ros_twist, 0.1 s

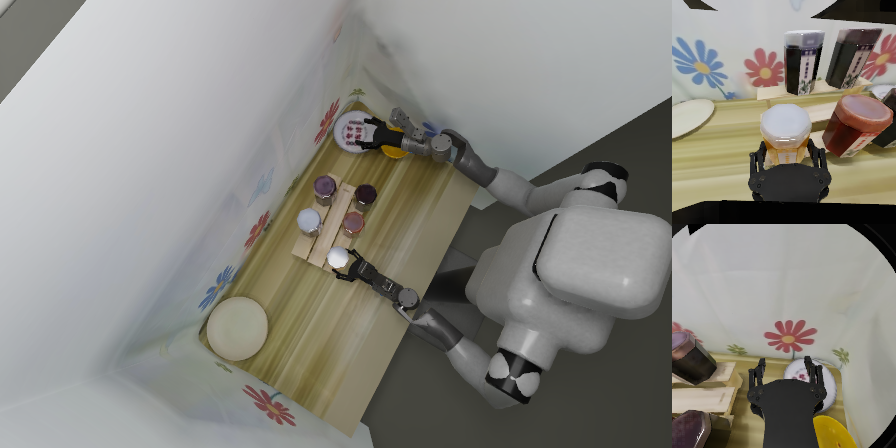R 567 -230 219, 95 13 -29, 14 -99 1, 72. L 424 157 98, 94 -4 -34, -4 -100 0, 72. Camera 386 260 1259, 10 -17 -98, -87 -50 0

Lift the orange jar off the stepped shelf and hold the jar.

right_twist: {linear: {x: 0.000, y: 0.000, z: 0.000}, angular: {x: 0.00, y: 0.00, z: 0.00}}
right_gripper: {position: 0.072}
left_twist: {linear: {x: 0.033, y: -0.002, z: -0.018}, angular: {x: -0.03, y: 0.02, z: 0.02}}
left_gripper: {position: 0.072}
